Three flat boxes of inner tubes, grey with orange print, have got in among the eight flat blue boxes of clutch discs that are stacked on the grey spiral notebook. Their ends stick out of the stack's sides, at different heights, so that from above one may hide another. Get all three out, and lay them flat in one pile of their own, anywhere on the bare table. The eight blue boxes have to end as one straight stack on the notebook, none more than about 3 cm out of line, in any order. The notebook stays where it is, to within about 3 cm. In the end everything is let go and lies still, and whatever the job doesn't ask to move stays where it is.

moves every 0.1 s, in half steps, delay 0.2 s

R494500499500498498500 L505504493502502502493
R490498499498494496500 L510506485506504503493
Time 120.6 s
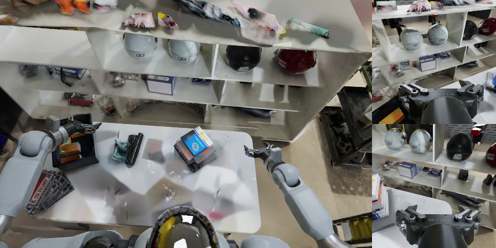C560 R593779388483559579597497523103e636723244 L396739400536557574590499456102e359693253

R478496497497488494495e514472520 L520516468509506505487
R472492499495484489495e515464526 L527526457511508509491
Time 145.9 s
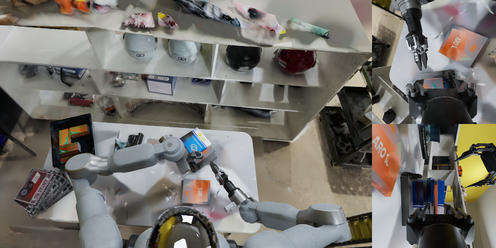C560 R537795365443503582496400501032e633721280 L519781359535592516417539460080e406721328

R500508500 L529500544495486524500e588424557
L526502549496486530500
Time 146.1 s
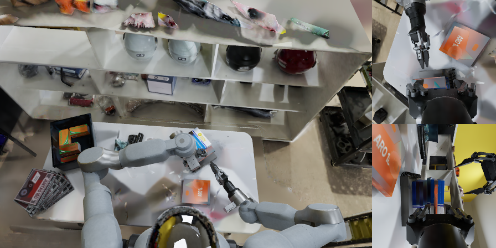C560 R537796365443500582498400499032e632723280 L524781362527595516415531457080e415718334

L533498540497488524500
L516512534495486522500
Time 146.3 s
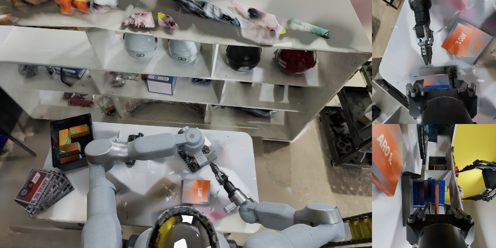C560 R537797365443500582498400498032e631724281 L527781367518597515415523453080e424711339

L511518527495486522500e578446517
L512516522496490520500e573438515
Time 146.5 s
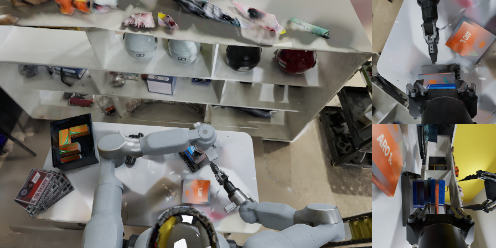C560 R537797365443500582498400498032e631724281 L531781370510598515415516449080e435707342

L501508526500492514500
L496514514499494510500
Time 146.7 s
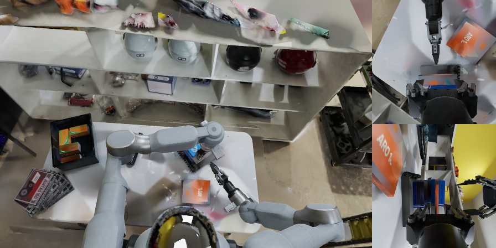C560 R537797365443500582498400498032e631724281 L533783372503599513416510446080e442703344

L492518501499496508500e522472503
L494518497499496508500e520464502
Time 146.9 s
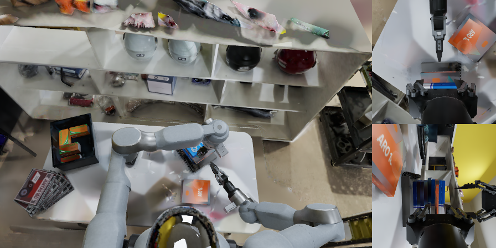C560 R537797365443500582498400498032e631724281 L534784374499599513417507444080e447699344

L491514505501496508500
L494516501499498506500
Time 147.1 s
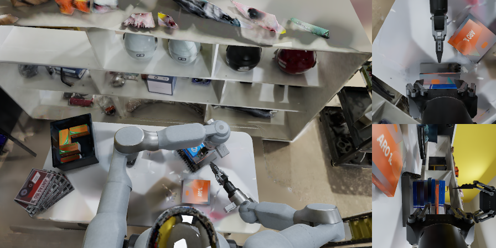C560 R537797365443500582498400498032e631724281 L534786374497599512418505443080e449697345

L494516499497498506500e518476500
L495514495e518468500
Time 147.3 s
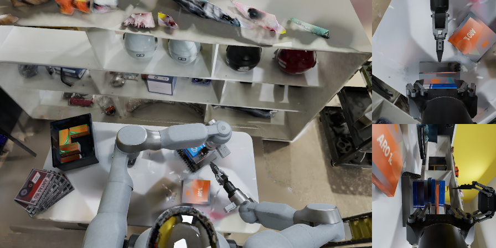C560 R537797365443500582498400498032e631724281 L534787374495599513418503442080e451695345

L491504505
L492502503
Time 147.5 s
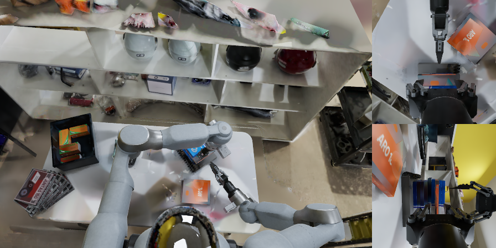C560 R537797365443500582498400498032e631724281 L534789374494599512419502442080e453693345

L494502497
L496500498
